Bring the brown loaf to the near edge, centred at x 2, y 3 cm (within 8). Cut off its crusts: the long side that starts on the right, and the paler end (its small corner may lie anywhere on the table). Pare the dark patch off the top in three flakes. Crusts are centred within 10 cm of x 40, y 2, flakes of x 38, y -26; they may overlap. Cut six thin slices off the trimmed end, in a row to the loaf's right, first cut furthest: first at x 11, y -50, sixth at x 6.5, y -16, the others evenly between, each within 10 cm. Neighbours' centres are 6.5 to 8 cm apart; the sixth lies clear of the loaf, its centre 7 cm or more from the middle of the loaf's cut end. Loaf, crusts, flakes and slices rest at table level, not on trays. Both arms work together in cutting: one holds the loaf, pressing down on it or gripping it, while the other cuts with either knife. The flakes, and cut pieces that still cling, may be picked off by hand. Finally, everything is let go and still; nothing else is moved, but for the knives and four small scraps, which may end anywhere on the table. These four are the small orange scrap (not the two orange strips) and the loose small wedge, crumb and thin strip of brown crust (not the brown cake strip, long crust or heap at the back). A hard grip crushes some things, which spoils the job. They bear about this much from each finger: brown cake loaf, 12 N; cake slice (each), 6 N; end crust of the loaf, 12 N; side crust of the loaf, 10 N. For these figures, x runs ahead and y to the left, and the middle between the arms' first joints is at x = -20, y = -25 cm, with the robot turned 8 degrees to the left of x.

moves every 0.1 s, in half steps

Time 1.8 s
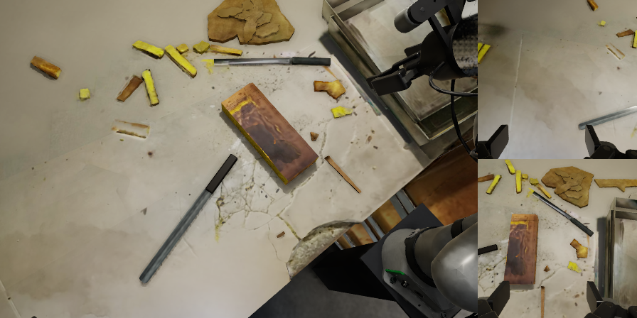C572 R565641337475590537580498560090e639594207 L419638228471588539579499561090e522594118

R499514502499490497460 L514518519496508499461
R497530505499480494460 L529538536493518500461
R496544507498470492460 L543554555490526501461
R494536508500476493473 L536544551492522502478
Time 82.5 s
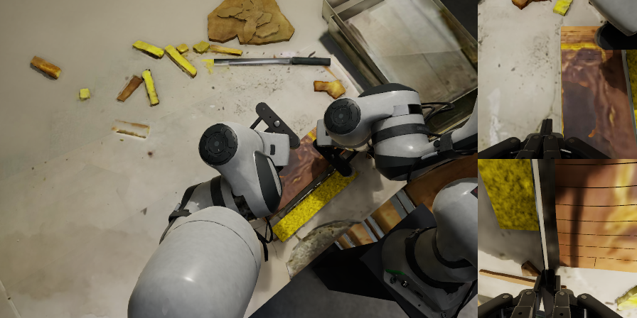C572 R587732334544588517440515579017e624578296 L519717323532591526564500423000e482585218

R505504479492500497490
R505504479491500499490
R501504481493500500490
R496504485
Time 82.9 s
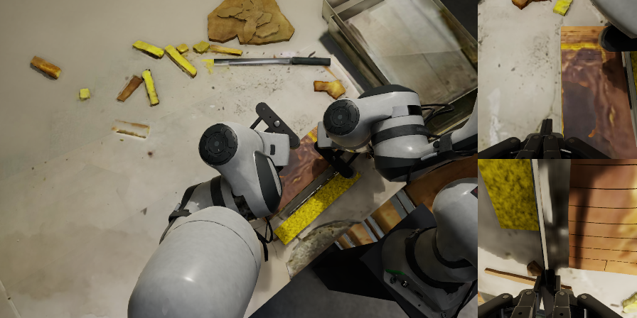C572 R588732332546588515440518578017e625578296 L519717323532591526564500423000e482585218

R495504489
R494504494
R497504498
hold
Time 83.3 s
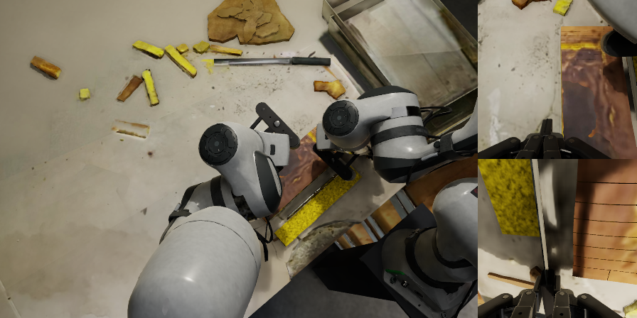C572 R587733331545588514440518578017e626579297 L519717323532591526564500423000e482585218

R502500504
R503498507
R501498506
R498498506
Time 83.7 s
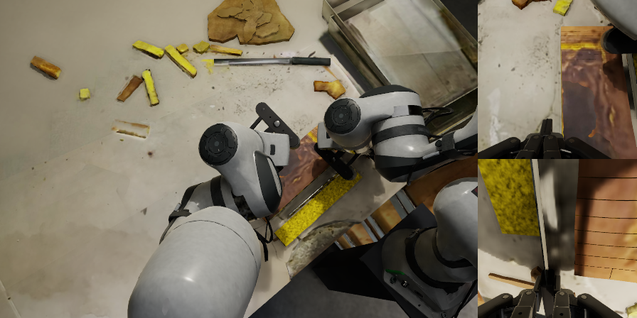C572 R588733331544589513441519578017e627580297 L519717323532591526564500423000e482585218

R497498505
R497498505
R498498506
R499498504
R499500504
R499500504
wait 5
R505470503
R507440507
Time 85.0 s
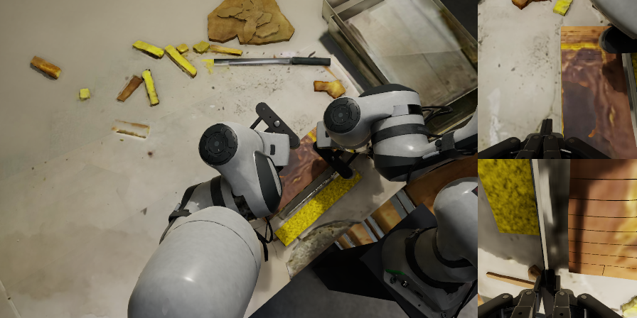C572 R586731332543589514440517578017e628579295 L519717323532591526564500423000e482585218

R513430506
R540426508501502498490
R559430506
R558440500497504501490
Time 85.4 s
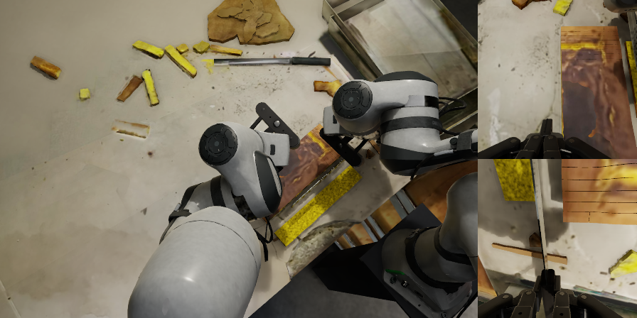C572 R589721337544588517439515578017e633576285 L519717323532591526564500423000e482585218

R560452504497504508490 L506498499497500505540
R561464510499506516490 L514498497493500510540
R567470516501504520490 L519496496488500514540
R570470525504504519490 L528492497484502516534
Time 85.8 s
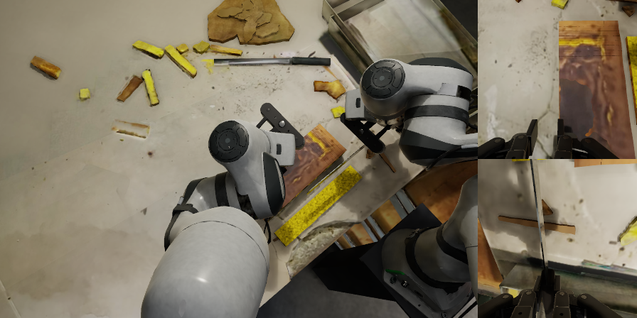C572 R601713342542589516442513580017e647580274 L520718321527593523564500424034e486585217

R570470528505502521490 L532490500482502519521
R569468530508502520490 L529492503481502521508
R561466531510506521490 L532496502479502524500
R550468529511510519490 L531500504479502524500
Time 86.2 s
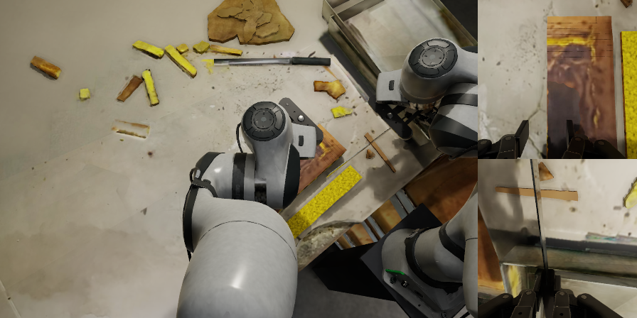C572 R612710348536592516444507583017e658585263 L524717319518597515564500423048e492585217

R534470525512510518490 L527502506483502522500
R517478518508520513490 L530508508482502524500
R503484509506526509490 L529516510479502524500
R497490505504526505490 L527520513481502521500
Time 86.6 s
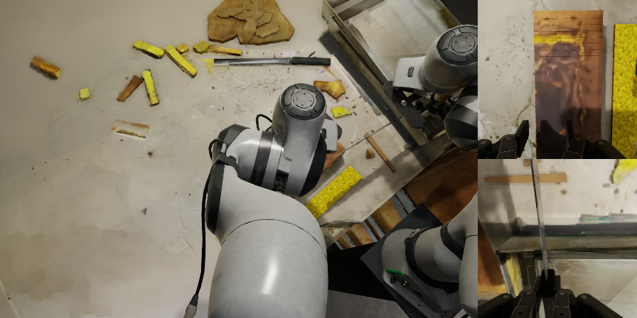C572 R617706351531593517452500588017e663589256 L528714317505600505564500423048e497585216

R492494497501536506490 L520520521488502514500
R489496495499542504490 L510522524493502507500
R487496494498550503490 L501522520
R488498497496552502490 L498518518
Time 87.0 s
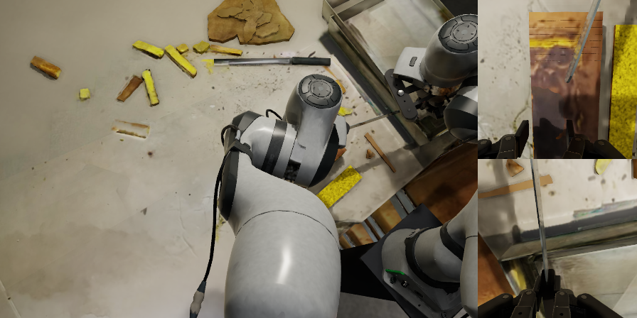C572 R616705351530595512473497596017e663589258 L531715318500600500564500423048e500588219

R489500498497554501490 L500516514
R492500497497554498490 L503514514
R493500496495554497490 L504512512
R493500496495554497490 L503510509
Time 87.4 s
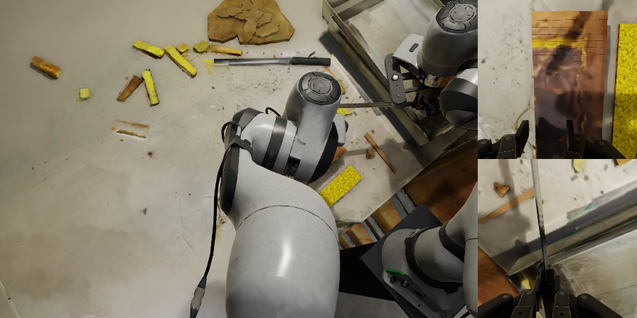C572 R614705350528596503499498600017e661588263 L531716319500600499564500423048e500590220

R493500496496554495490 L503506507
R492500494496556495490e443458539
R490500493496556495490e442460536
R490500493496556495490 L501496496
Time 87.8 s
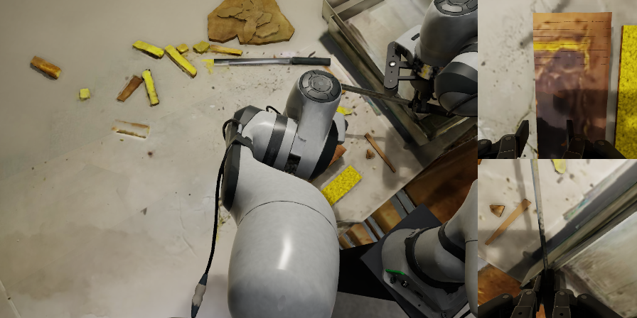C572 R612705349525596494525500597017e657585267 L531717320499600499564500423048e501591222

R492500497497540493490 L501496496
R497500501497524493490 L501496496
R500502500499512494490 L501496496
R501502498499508494490 L501496496
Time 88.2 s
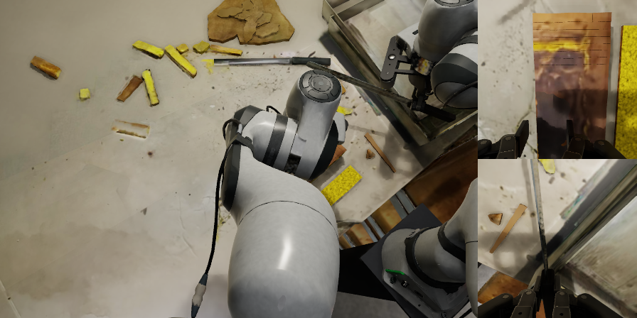C572 R612705349525596490536500593017e655584268 L531717320499600499564500423048e501591222

R499502497499508494490 L501496496
R499502497499506494490 L499496494
R498502499499504494490 L499496494
L499496494
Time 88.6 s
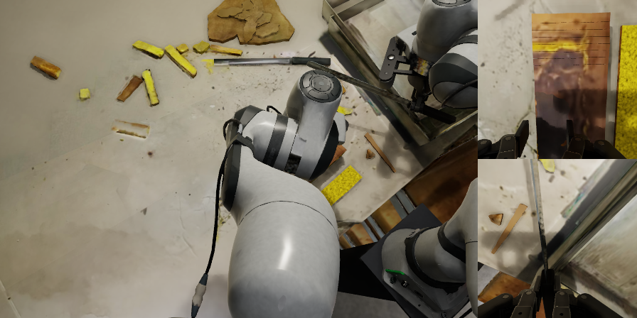C572 R612705349526596489538500592017e653583269 L531717320499600499563500423048e501591222

L499498494
L499498494
L498500496
L498500496
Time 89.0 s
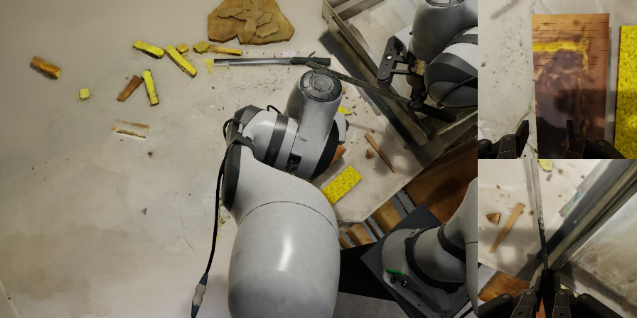C572 R612705349528595489538499592017e651581270 L531717320499600499563500423048e501591221

L498500496
L498500496
hold
hold
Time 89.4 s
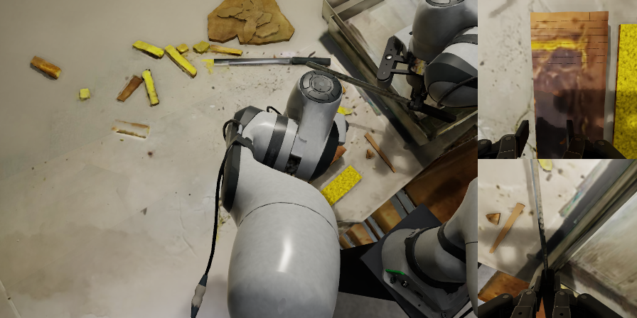C572 R612705349528595489538499592017e651581270 L531717319499600499563500423048e500590221

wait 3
L500520500
L501538498503496499500
L501548498
L503554502
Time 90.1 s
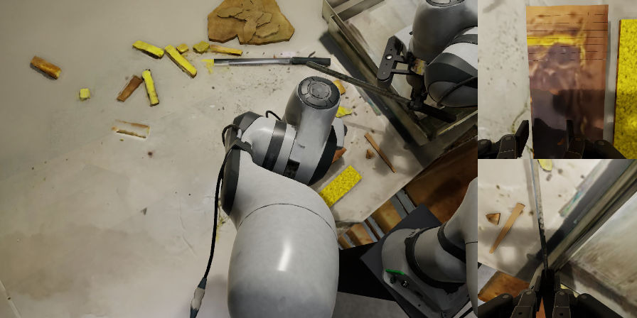C572 R612705349528595489538499592017e651581270 L531719318499600499563500423048e500590221

L504550505
L505546511
L506534513
L504524515
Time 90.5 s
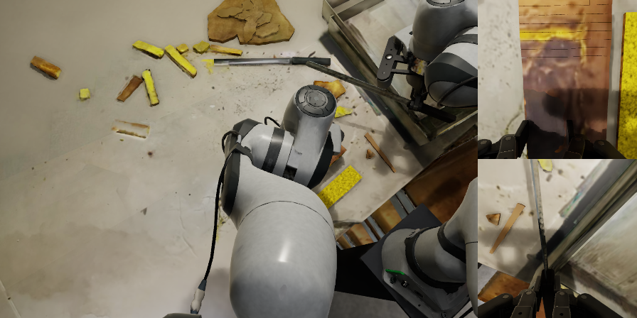C572 R611705349528595489538499592017e651581270 L530724317500600499563500423048e501592223

L504516515
L506514516
L506512513500496500488
L504510512500496500488
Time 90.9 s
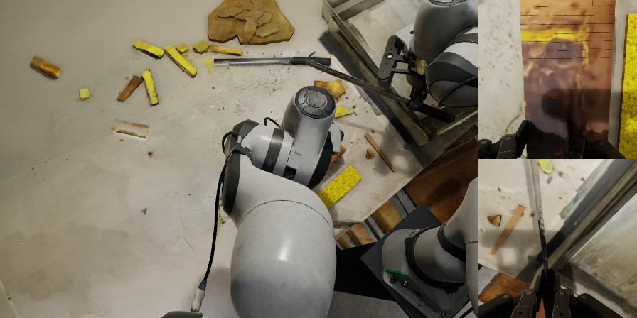C572 R611705349527596489539499592017e652582270 L531725317500600500564500423043e501592223

L504510512500498500488
L503514507
L504514505
L504512505
L504512505
L504512505
L504512505
L504512505
L504512505
L504512505
L504504505
L504498505
L504486505
L504476505
